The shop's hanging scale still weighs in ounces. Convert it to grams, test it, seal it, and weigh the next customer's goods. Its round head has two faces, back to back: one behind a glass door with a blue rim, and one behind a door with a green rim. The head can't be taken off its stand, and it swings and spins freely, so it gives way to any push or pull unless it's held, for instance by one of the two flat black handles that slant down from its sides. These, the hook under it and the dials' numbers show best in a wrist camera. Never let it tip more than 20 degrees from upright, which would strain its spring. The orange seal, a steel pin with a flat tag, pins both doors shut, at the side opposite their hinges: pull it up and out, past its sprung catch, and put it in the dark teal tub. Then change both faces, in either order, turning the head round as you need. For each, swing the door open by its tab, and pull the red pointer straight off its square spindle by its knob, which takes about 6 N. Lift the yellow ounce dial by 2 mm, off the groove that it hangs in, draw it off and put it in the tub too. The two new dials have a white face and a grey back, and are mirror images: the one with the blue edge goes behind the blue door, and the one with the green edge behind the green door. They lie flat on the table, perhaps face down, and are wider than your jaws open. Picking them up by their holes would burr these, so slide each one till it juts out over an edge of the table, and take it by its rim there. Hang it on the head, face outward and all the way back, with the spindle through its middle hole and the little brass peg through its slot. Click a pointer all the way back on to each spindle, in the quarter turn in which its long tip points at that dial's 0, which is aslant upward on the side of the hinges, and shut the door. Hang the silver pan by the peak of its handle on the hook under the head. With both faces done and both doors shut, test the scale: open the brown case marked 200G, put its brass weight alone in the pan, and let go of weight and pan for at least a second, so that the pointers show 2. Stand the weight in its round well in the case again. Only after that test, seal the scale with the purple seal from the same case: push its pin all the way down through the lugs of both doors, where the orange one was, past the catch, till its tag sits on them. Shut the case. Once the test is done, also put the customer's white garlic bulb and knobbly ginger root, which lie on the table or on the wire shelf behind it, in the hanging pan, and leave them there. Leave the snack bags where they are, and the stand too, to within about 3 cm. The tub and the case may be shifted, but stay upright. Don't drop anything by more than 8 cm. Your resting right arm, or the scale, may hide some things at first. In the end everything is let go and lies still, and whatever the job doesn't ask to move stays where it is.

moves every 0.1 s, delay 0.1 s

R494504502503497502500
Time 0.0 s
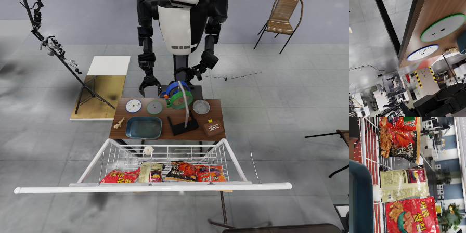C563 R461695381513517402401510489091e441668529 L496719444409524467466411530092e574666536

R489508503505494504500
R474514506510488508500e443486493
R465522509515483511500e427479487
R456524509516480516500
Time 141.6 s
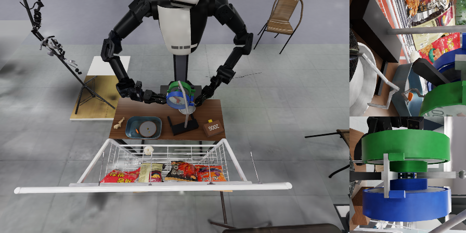C563 R492695381599505484484500401011e401649454 L537715380430524433431499572004e622660489

L472493497498506501496
L467494501498502501496
L471493503
L479491502
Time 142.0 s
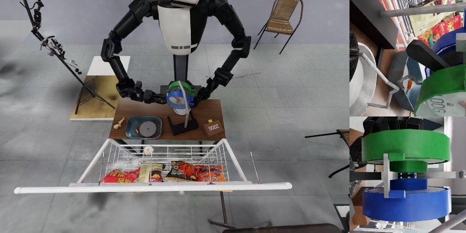C563 R492695381599505484484500401011e401649454 L526715380426524437434499576004e619662486

L490492499
L494492499
L497493498
L498493498
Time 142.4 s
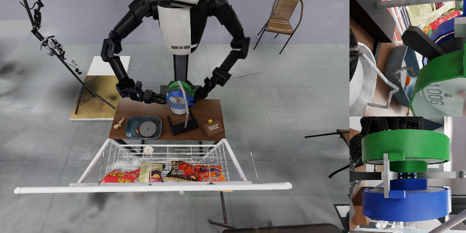C563 R492695381599505484484500401011e401649454 L524715380426524437435499576004e617663486

L498494499
L499497499
L499497499
L500498499
L500498499
L500498499
L500498500
L500498500
L500498500
L500498500
L500498499
hold
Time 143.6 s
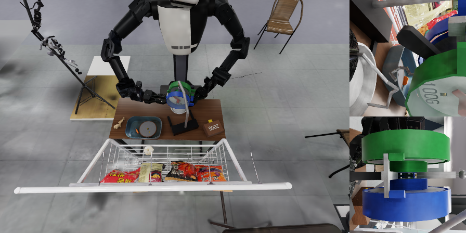C563 R492695381599505484484500401011e401649454 L523714380426523436435500576004e617664485

hold
L500499498502500502496
L500498496505499505496
L500499490504499503496
L499500486
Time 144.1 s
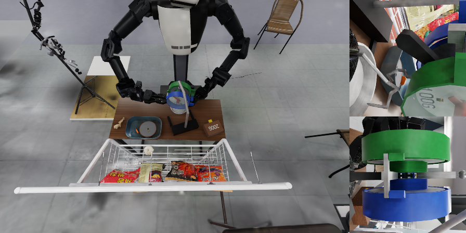C563 R492695381599505484484500401011e401649454 L523713379426523437434493575004e617664484

L499501486
L499504488
L499508493
L500509497
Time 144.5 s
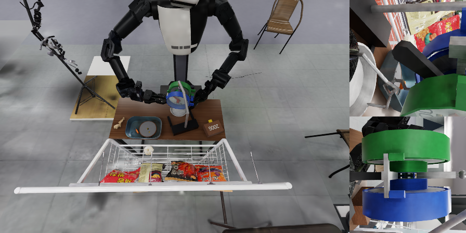C563 R492695381599505484484500401011e401649454 L523715374426523437434494575004e615665482

L500506500500500500518
L500502500500500500518
L499500500500500500515
L499501500500500500507
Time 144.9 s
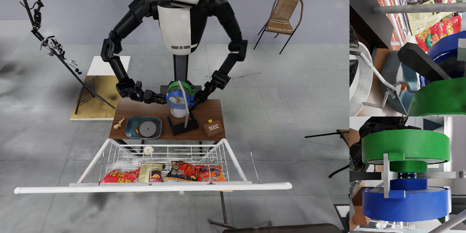C563 R492695381599505484484500401011e401649454 L523716374426522437434494575019e613666482

hold
hold
L501502501
L501502501
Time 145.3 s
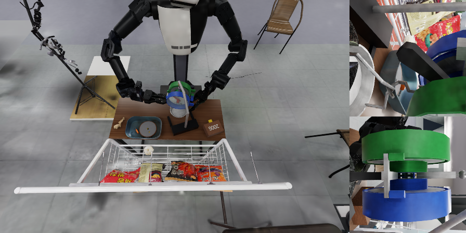C563 R492695381599505484484500401011e401649454 L523715374426522437434494575021e613666482

hold
L501502501
L501502501
L501502500
hold
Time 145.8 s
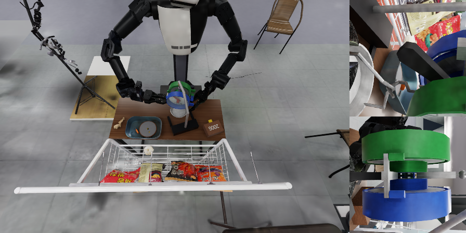C563 R492695381599505484484500401011e401649454 L523716374426522437434494575021e614666482

hold
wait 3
L506498506
L512496511
L520495515500498500500
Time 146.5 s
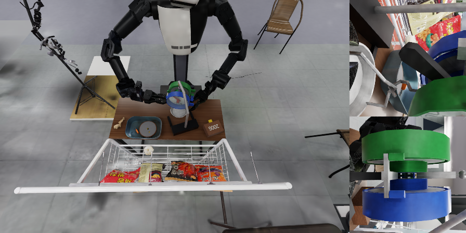C563 R492695381599505484484500401011e401649454 L525716376426522437434494575021e616665484

L523493516500497500500
L524497510501492500500
L523500501502486499500
L523503497502479499494
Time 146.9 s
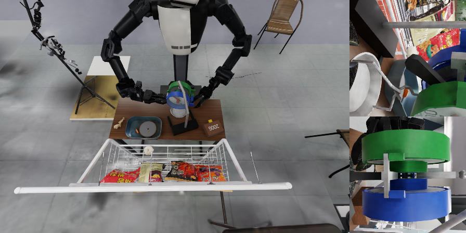C563 R492695381599505484484500401011e401649454 L535714379435524428425494566021e620661490

L527504493502474498494
L526506493503473499491
L525505491503473499494
L524507489503473498494
